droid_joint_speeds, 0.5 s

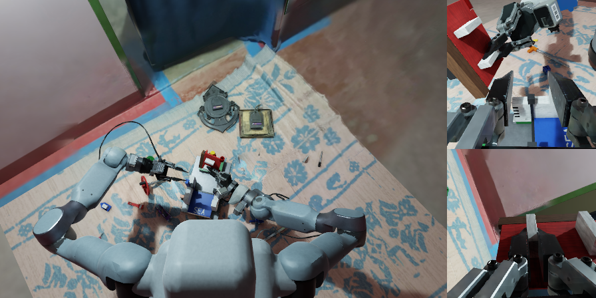R joints -30 45 -62 96 -27 -2 35, 414 50 313, 62 79 -4, 29 -18 94, 9. L joints 24 -30 35 -77 -48 -28 75, 369 147 348, -16 -93 -32, -98 20 -9, 34. Camera 48 -24 1555, 35 0 -94, 0 -100 0

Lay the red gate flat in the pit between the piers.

[-0.34, 0.24, 0.22, -0.05, 0.42, -0.14, 0.24, 1.00, -0.41, -0.22, 0.17, -0.05, 0.59, 0.10, -0.04, 0.65]
